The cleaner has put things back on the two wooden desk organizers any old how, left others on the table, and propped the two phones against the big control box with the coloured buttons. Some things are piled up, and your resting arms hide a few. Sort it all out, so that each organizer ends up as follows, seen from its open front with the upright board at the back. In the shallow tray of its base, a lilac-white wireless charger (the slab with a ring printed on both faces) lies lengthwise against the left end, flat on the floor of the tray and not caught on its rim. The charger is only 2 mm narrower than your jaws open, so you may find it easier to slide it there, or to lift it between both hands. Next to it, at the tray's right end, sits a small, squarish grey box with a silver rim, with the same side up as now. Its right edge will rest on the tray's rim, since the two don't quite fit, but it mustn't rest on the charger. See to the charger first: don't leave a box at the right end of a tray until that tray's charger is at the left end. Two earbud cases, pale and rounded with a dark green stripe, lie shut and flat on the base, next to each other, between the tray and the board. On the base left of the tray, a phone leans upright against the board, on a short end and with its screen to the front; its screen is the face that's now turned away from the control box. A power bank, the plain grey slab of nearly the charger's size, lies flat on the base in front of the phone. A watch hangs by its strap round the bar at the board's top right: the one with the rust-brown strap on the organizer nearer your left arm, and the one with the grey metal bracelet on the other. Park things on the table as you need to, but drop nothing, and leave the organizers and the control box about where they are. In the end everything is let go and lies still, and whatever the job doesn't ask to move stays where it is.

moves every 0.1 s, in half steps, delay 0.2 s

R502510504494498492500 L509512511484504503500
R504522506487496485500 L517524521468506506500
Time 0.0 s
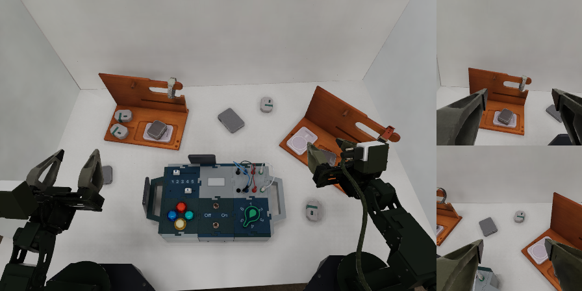C563 R564644326476539589597514520068 L438621309509513599599485493068

R505524510483494481500 L525524526459510510495
R507520514485494479500 L527522526457512511495
R507518514485492479500 L527520526459512512495
R505516514485492481500 L524520528459512514500
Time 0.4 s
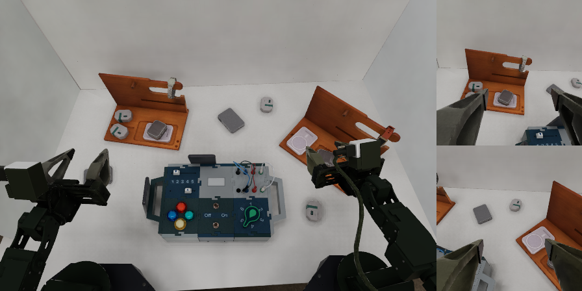C563 R565650327478549584597507522068 L441627312512533594599487492066

R505514514485492483500 L527518526459512516495
R507514514485492483500 L525518526461512518500
R507514512483490483500 L522518527463512520495
R507514512483490483500 L520518529463512520500
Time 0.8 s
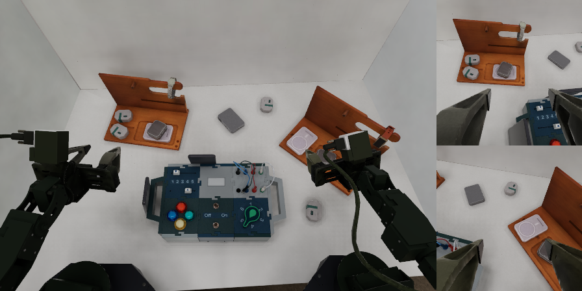C563 R567655328481561577596497527068 L445633316513559580599493488060

R507516512485490483500 L518516531465512522500
R509514515485488483500 L514516531466512524500
R509512515485486483500 L514516535468514526494
R509512515485488485500 L512518537468514528494
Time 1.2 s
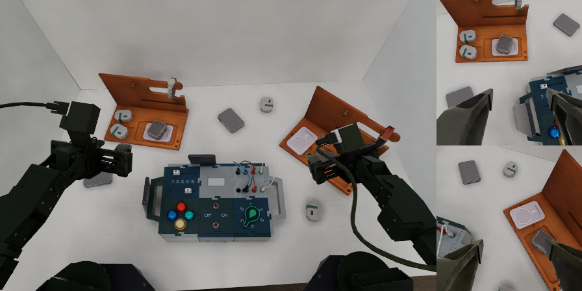C563 R569660329484572567594490533068 L448639320509578561598502482056

R509512515485488485500 L510518541470514530494
R509512517485486485500 L509516545472514532500
R511514515485484485500 L507518549474514534495
R513514517487484487500 L507518553476514535500
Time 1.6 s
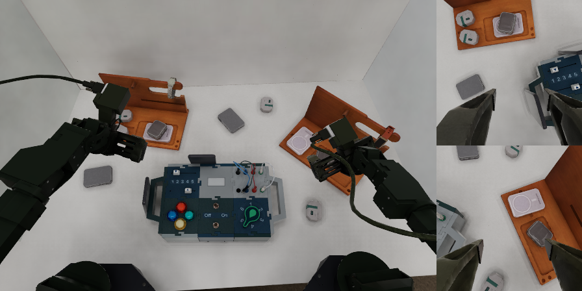C563 R571666330487581556589485542068 L450645326498591542595514473049

R513514517487484489500 L507518557480514537495
R513514519487484489500 L504518558482514537500
R513514519485482489500 L506520562486516539495
R513514519485482491500 L504520566488516539500
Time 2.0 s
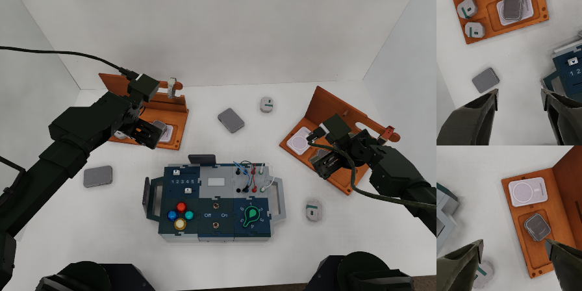C563 R574671332489588545583483553068 L451651334481595526588529461044

R515516521487480491500 L508520569490516539495
R515518521486480493500 L508518571491516542500
R515518523486480493500 L512518573495518542495
R517518525486480493500 L512518575499520542500
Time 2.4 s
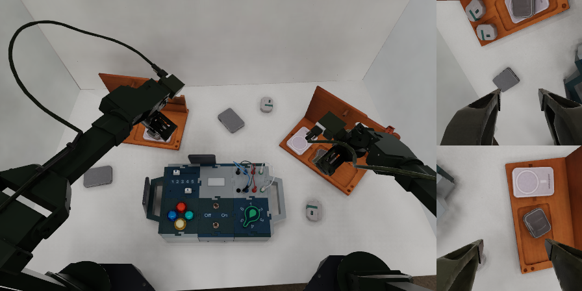C563 R577676334490594533574485565068 L451659345459590518574543449038

R519520525488480495500 L515518575502520540495
R520522527488478495500 L517516577504520540500
R513510521494486498500 L513498553506514526500
R513512523496486500500 L517496553509514525500
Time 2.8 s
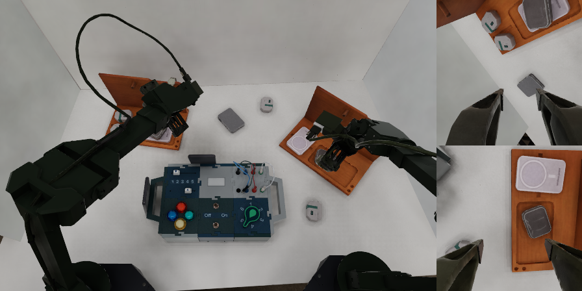C563 R580683337491597521565490576068 L453668357440577519554557438032

R516518527494482500500 L520500561510518531500
R515510523496486500500 L515496549509514523500
R517514525496486500500 L525494550511516525494
R518522529496480500500 L530496560512520529494
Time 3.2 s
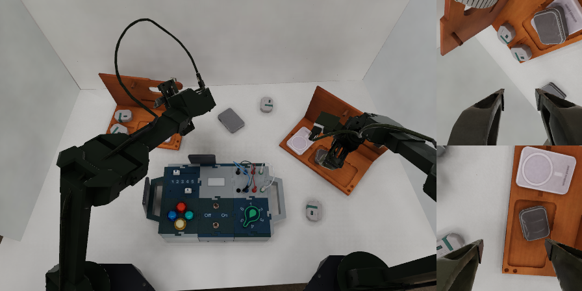C563 R584688339490599514556494582068 L456674365429565525536565433032

R515514525498486500500 L523490545511514523500
R520518527498484502500 L529490548513516523500
R520524531498480502500 L533490552515520525500
R519518525500486502500 L527488544513516519500
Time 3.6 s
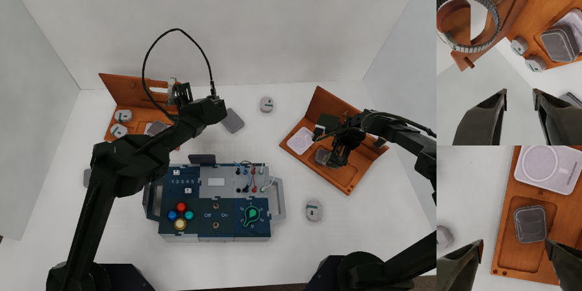C563 R587694342489599507548499588068 L460679373422553534518570431026

R513510521502490502500 L530482538515516517495
R507504520504492500500 L530478538515514515495
R507502520504494500500 L530480534515514515500
R505498518504494500500 L526474532513512511500
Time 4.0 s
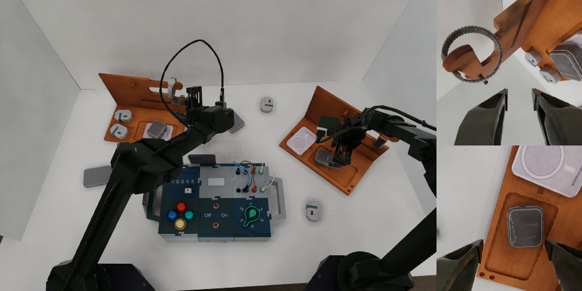C563 R590701344488599503540502592068 L464684379420541544501573432023

R503494518504494500500 L521468525514508507500
R501492516506498500500 L515466523512506505500
R499492514 L513466523512506505500
R499492512 L511466523512506503500
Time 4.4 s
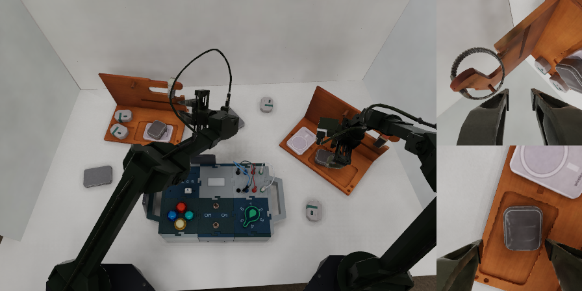C563 R591704345488599501537503593068 L467687382421534550490575434022

R497492510 L511466523512506503500
R498492508 L511466525512506503500
R497490510 L511464521512504501500
R498486508 L509460517510502499500
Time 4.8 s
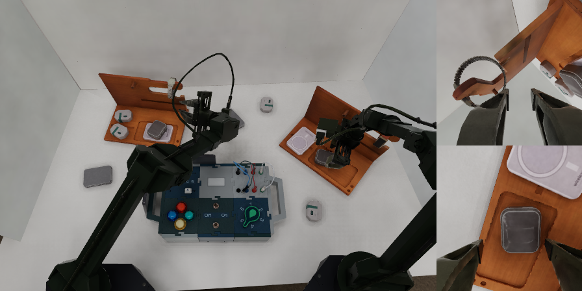C563 R591705345488599502538503593068 L468689384421530554484575435022

R498484508 L507458514510500497500
R498484508 L507456512510500497500
R498484508 L507456512510500497500
R498482506 L505456510510500497500
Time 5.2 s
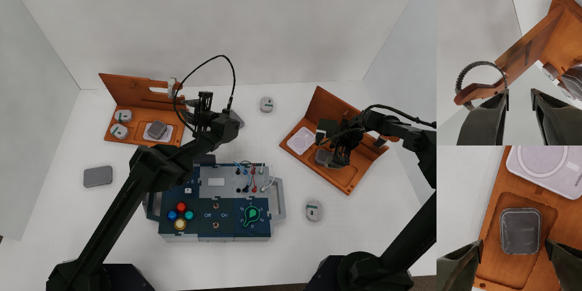C563 R592706345488599502538502593068 L468690385421528555482575436022

R498484506 L506458508508500496500
R498484508 L506462508508500496500
R498490504 L504470506506500496500
R500494502 L502482504
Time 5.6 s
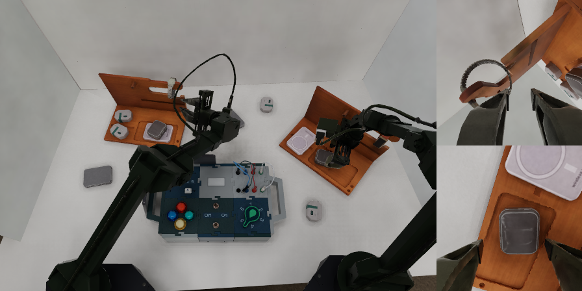C563 R591705346488599503538502593068 L469688386422527556482576438022

R500496500 L500490502
L500494502
hold
hold
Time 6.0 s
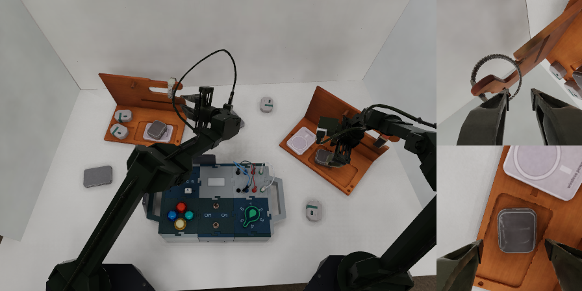C563 R591704346488599504537501593068 L469685386422527556483578439022

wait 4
R498504504500496500500 L496504504500498500500
R498506506502496500500 L492510508
R496510508 L487514509498496502500
R496516508502498500500 L482520507498496504500
R496520506 L480528505496496504500
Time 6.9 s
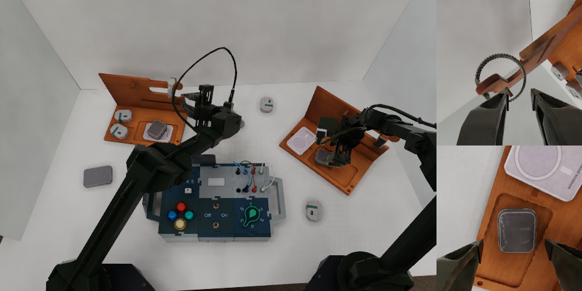C563 R591704347488599505536500593068 L469683388422527556484579441022

R496524502 L480534505494498506500
R494526502 L480532505494498506500
R496526502 L480534505492500506500
R494528500 L482534505494500504500
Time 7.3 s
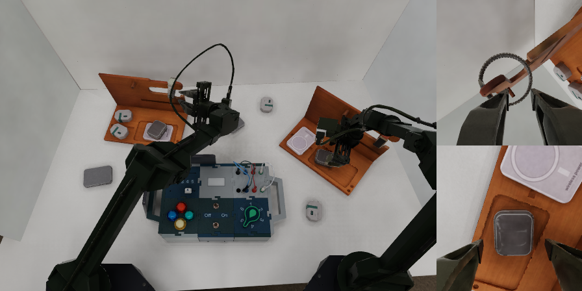C563 R591705348488599506536498593068 L467683389421527555486580441022

R496526500 L482534505494500506500
R496528500 L482536505494500506500
R496526498 L484534503494500506500
R498526498 L482534505494500504500
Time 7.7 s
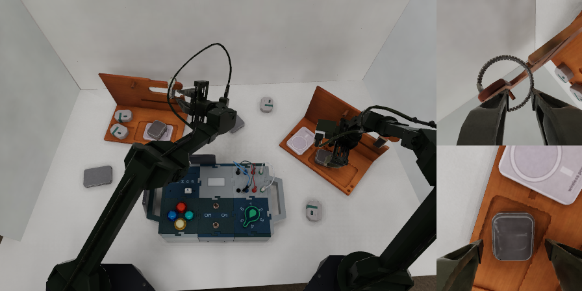C563 R591708348488599506536498593068 L466683391421526555485580441022

R498526498 L480534505494500504500
R498526498 L482532505494500504500
R498520498 L484532501494500504500
R498514498 L486532499494500506500
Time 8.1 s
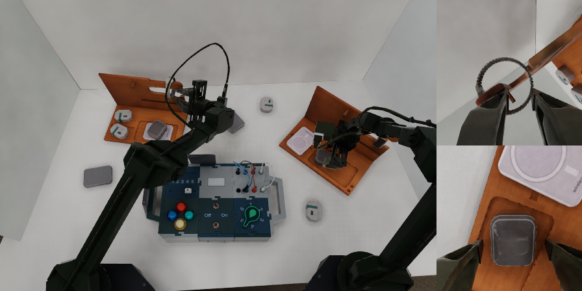C563 R591711348488599506535498594068 L464684392421526556485580441022

R498512498 L486530499494500506500
R498512498 L486532497492500504500
R498508498 L486532497492500504500
R498504500 L490524497494500504500
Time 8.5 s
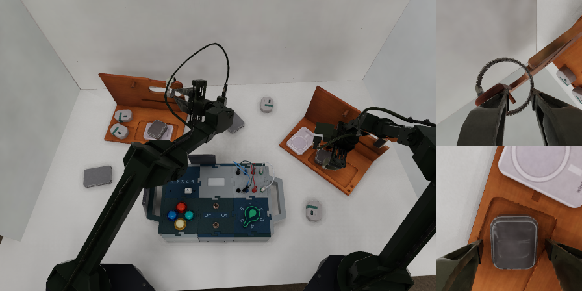C563 R591712348488599506535499594068 L464684392421526556485580441022

L494518496
L498508496
L502504496
L502502496
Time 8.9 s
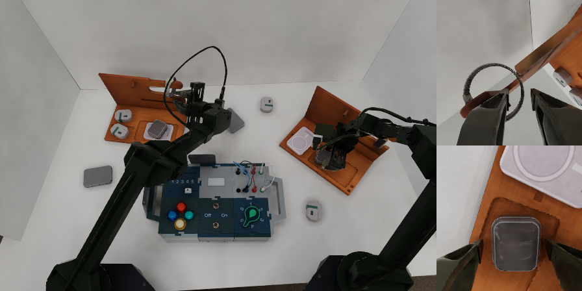C563 R591713347487599505535500594068 L462687392421527555484578440022

L502502498
L504500500
L504498500
L504498500
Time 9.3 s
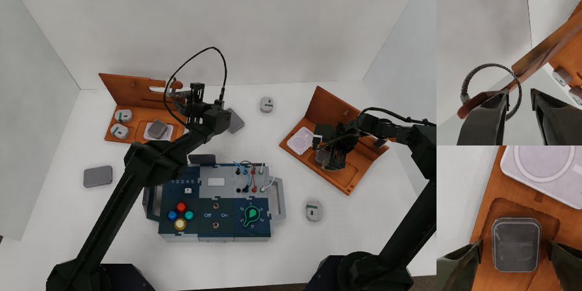C563 R591713347487599505535500594068 L462688392421527555484578439022

L504500500
L504500500
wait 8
R500502498500500500471 L500502500500498500479
R500500500500500500471 L500500500500500500479
R500500500500500500483 L500500500500500500491
R500500500500500500489
R500500500500500500489
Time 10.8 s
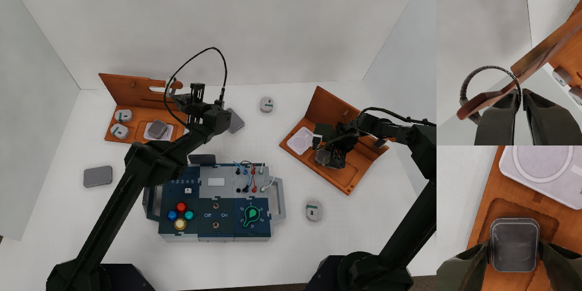C563 R591713348488599505535499594051 L462688392421526555484577439003

R500500500500500500489
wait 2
L500494500
L502488500502500498497
L502482498
L500476496
L500474496
L502468496
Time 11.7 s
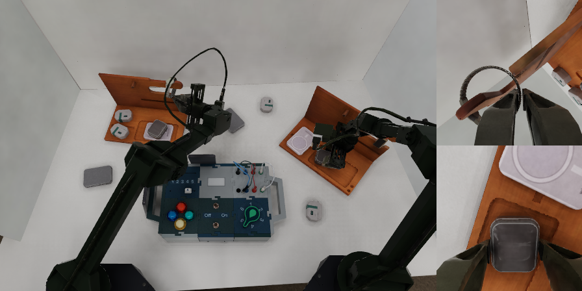C563 R591713348488599505535499594051 L462688392421526555483577438003

L504464496
L502466498
L504470500
L508474500
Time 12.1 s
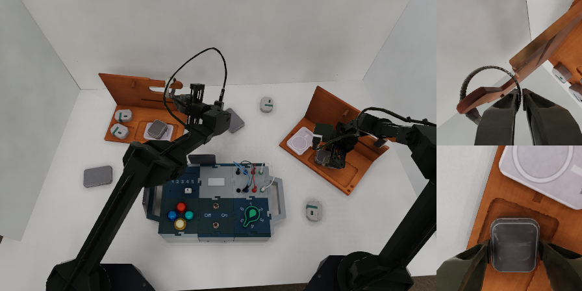C563 R591713348488599505535499594051 L462687391421527555483577438003

L514476499
L518478499
L516476501
L516476503
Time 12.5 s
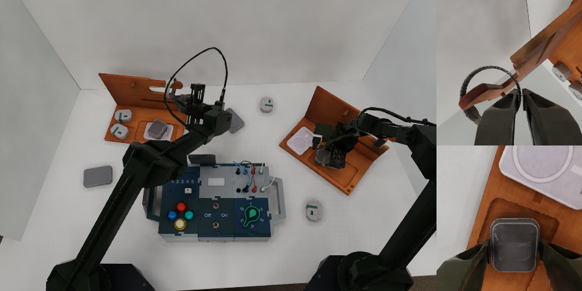C563 R591713348488599505535499594051 L463686390421527555483577438003

L520478503
L518480503
L518486503
L518492501
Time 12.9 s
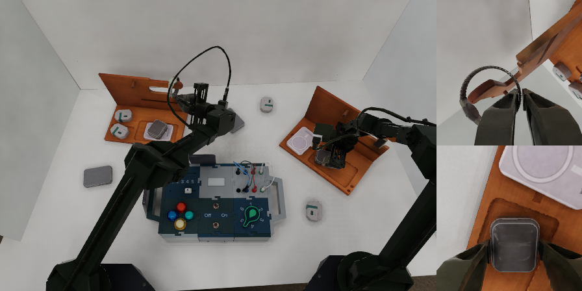C563 R591713348488599505535499594051 L465685390421527555484577439003

L516494501
L516502499
L516502499
L516502499
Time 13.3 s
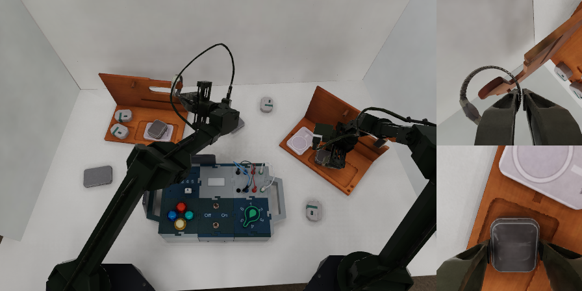C563 R591713348488599505535499594051 L468683390421527555484578440003

L518500499
L518498499
L516500501
L510500501
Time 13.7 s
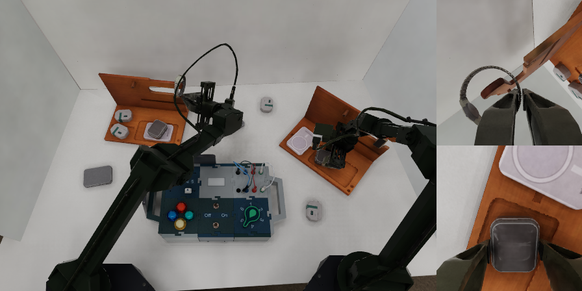C563 R591713348488599505535499594051 L471683390421527555484578440003

L506500500
hold
hold
hold
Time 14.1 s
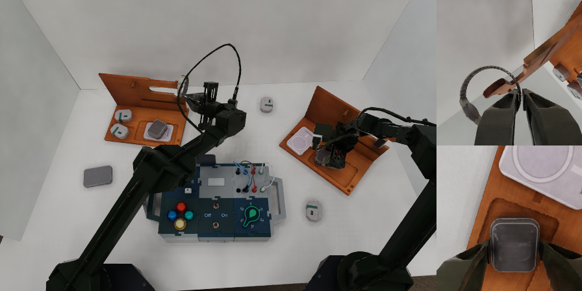C563 R591713348488599505535499594051 L473683389421527555484578440003

hold
hold
hold
R502490504 L506500500
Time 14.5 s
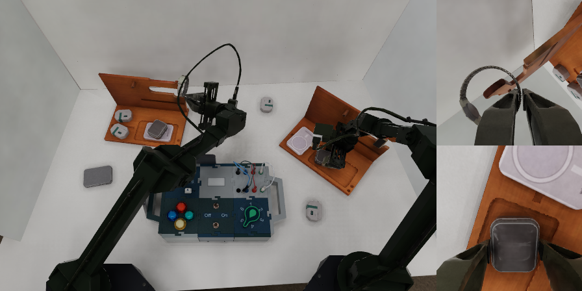C563 R591713348488599505535499594051 L473683390421527555484578440003

R502482508504500500490 L512498499
R502480508 L530498496498500500498
R503478510 L544500495496500498498
R504474502504498498490 L555508485485504489498
R504472494504496498490 L557514479473508480498
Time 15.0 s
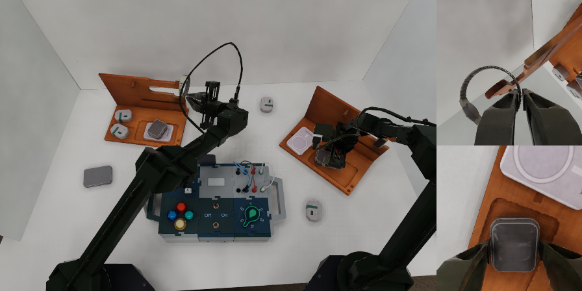C563 R591712347487599505535500594051 L475683390421527554484577439003

R510478473502488498490 L551516477468510474498
R515482455502482498490 L551506479468510472498
R523488445500480498490 L551494477470510470498
R531490446500482500490 L551492477470512468498
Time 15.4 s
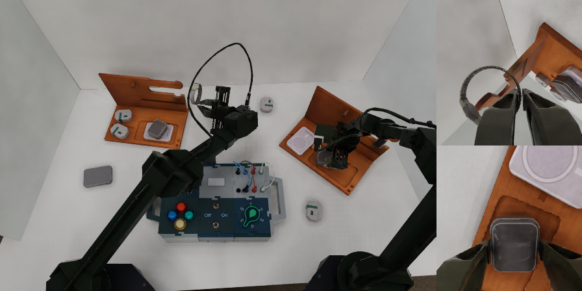C563 R591710345487599505529499596051 L484690385426544551488566426003

R537492446500482500490 L554490475472514468498
R537492448500482500490 L552494471470514468498
R539494450500482498490 L552498469470516468498
R541494450502482498490 L552498469472516468498
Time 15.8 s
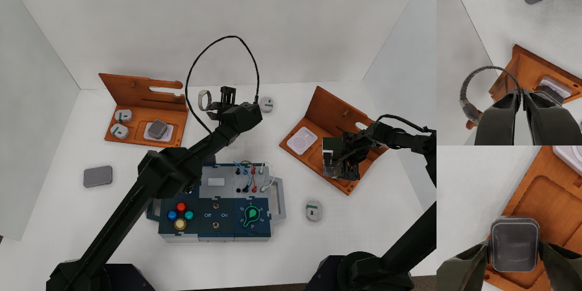C563 R596709336487599502516500599051 L491693381438565544492551414003

R545496451500482498490 L552498469474516468498
R547496451500482500490 L552498469474518466498
R549496455498480500490 L550498471474518466498
R549496455498480500490 L548498471474518466498
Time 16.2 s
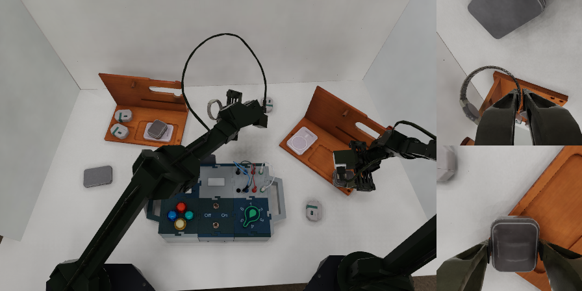C563 R602709328487599501503499600051 L500697375455582535490534407003

R549496457498480500490 L544498473476518464498
R553494457498482500490 L542496474476516464498
R554494461498482500490 L541494476478516465498
R554494463498480500490 L544496475478518463498
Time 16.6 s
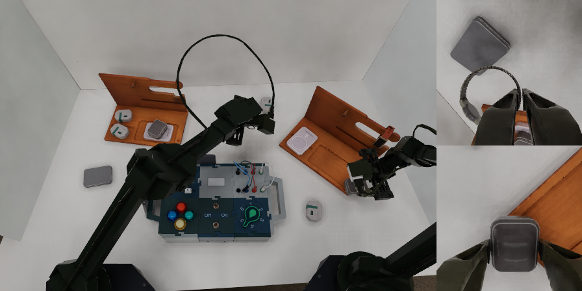C563 R611709321487599499489499599051 L509701369474594524483520404003

R556492465498480500490 L546496475478518461498
R558492469498480500490 L546496475480518461498
R561490478500480502490 L544498475482518461497
R563492482498480502490 L546498475482518461498
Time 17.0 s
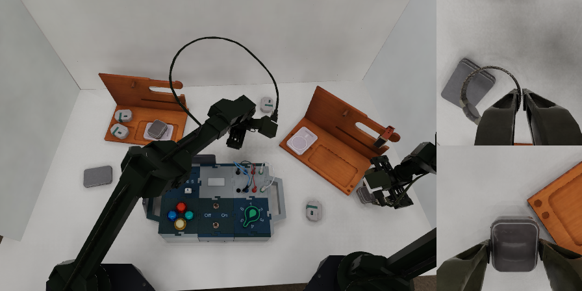C563 R619708315486599496476500597051 L516705363495599511473509404003

R555508487498482502490 L547498477484516459498
R547518491498484500490 L543500479484514461498
R528516494498490500490 L529500488490508471498
R516514495 L519512489489506475498
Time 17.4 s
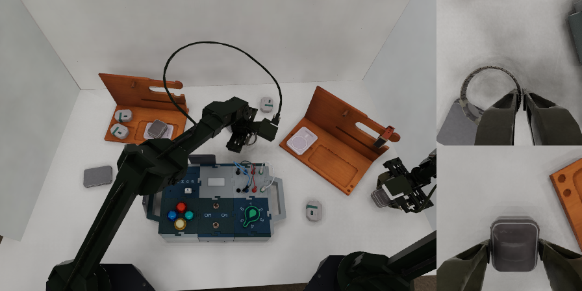C563 R629708313486599495463500593051 L524707358517598499462506408003

R508514496 L513520489489508477498
R506514496 L509528491489506479498
R506510496 L504524492491504483498
R506508496 L500522494495500490498
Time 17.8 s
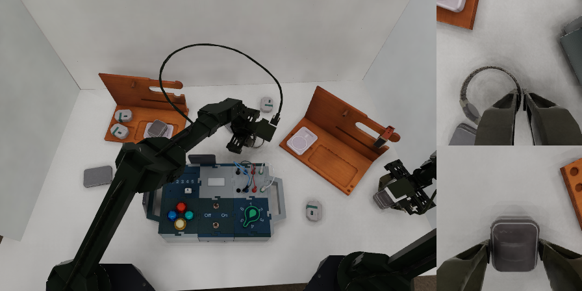C563 R631710313486599494461501592051 L529709356531595492456507411003

R506508496 L498522496496498496498
R504510496 L494524498
R504510496 L496522500
R504510496 L496522500
